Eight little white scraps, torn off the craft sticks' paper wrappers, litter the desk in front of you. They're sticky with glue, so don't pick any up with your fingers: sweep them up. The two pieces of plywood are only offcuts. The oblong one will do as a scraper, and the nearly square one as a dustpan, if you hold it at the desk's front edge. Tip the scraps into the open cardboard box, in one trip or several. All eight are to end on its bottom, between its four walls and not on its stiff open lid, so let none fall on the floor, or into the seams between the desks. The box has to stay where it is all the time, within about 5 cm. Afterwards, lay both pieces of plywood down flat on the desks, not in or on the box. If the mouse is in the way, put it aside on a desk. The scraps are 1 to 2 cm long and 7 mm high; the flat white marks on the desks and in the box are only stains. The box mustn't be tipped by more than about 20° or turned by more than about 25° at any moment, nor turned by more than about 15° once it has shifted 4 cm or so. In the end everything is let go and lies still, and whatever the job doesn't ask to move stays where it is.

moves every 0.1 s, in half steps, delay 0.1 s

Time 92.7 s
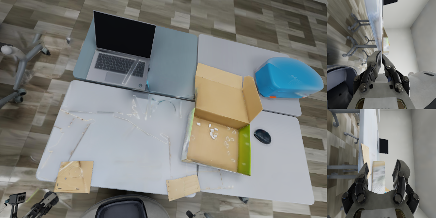C566 R566692216432499573502400501069e581639115 L431710234562500579502400498000e424655136

L518496522
L491496487500500500514
L468494457500500500506e498490482
L466500457e498490482
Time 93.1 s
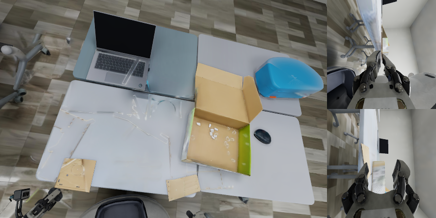C566 R566692216432499573502400501069e581639115 L432709235562499578501400497005e425655137

L469472465498498500523
L472442462500500500527
L475418464500500502540
L485408473500502502540
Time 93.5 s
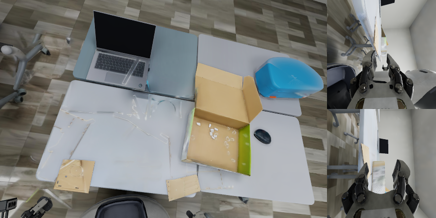C566 R566692216432499573502400501069e581639115 L426702227562499579501400498032e423651130

L493438487500502500533
L497478494500500500515
hold
hold
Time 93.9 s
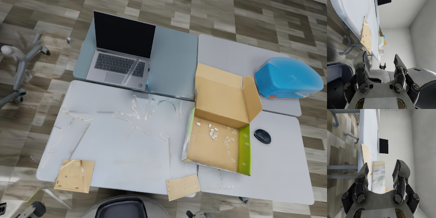C566 R566692216432499573502400501069e581639115 L425692225562499579501400498070e422645123

hold
hold
hold
hold
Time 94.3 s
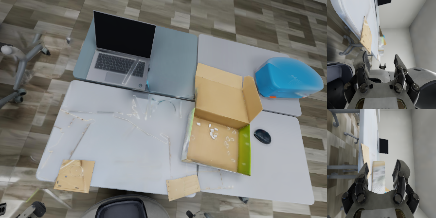C566 R566692216432499573502400501069e581639115 L425692225562499579501400498070e422645123

hold
hold
hold
hold
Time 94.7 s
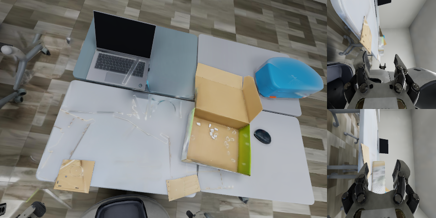C566 R566692216432499573502400501069e581639115 L425692225562499579501400498070e422645123

hold
hold
hold
hold
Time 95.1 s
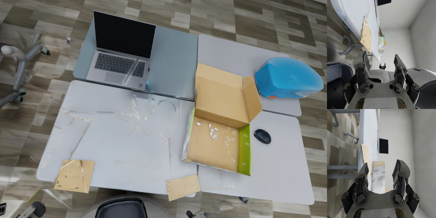C566 R566692216432499573502400501069e581639115 L425692225562499579501400498070e422645123

done
